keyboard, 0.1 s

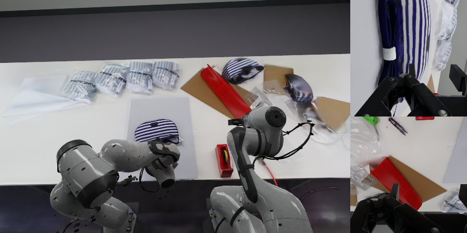R 313 808 515, -1 87 49, -100 -1 -1, 89. L -126 1066 539, -22 45 86, -11 -89 44, 57. Camera 1205, -2 82 57, 100 2 0

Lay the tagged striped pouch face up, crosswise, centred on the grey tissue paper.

esc
